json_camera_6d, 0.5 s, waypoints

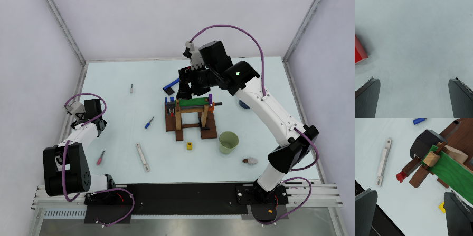R 26 -91 809, -65 0 76, 72 -34 61, 57. L -392 53 1026, -59 1 81, 56 -71 42, 60. Camera 961, -3 -50 -87
{"right": {"position": [0.026, -0.091, 0.809], "rotation": [-0.258, -0.942, -0.214, 0.717, -0.335, 0.611], "gripper": 0.057}, "left": {"position": [-0.392, 0.053, 1.026], "rotation": [-0.582, -0.700, -0.414, 0.561, -0.714, 0.419], "gripper": 0.060}}

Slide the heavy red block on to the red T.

{"right": {"position": [0.027, -0.091, 0.809], "rotation": [-0.259, -0.942, -0.213, 0.718, -0.335, 0.611], "gripper": 0.059}, "left": {"position": [-0.457, 0.082, 1.001], "rotation": [-0.524, -0.455, -0.720, 0.062, -0.863, 0.501], "gripper": 0.060}}
